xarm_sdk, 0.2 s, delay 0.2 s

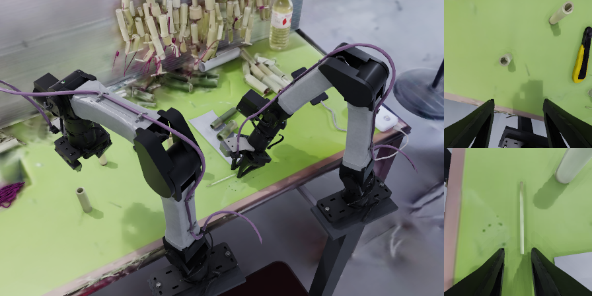R 226 -3 22, -5 59 -80, 100 4 -3, 28. L 280 369 206, 17 6 -98, 34 -94 0, 52. Camera -454 382 1014, 59 -29 -75, -44 -90 0
right.set_servo_cartesian([225.8, -2.9, 22.2, -177.8, -36.6, 91.2])
right.set_gripper_position(262)
left.set_servo_cartesian([279.5, 369.3, 206.5, -180.0, -10.2, 19.9])
left.set_gripper_position(494)

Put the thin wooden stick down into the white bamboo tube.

right.set_servo_cartesian([230.9, 5.3, 11.7, -179.5, -37.8, 91.7])
right.set_gripper_position(251)
left.set_servo_cartesian([279.5, 369.3, 206.5, -180.0, -10.3, 19.9])
left.set_gripper_position(505)
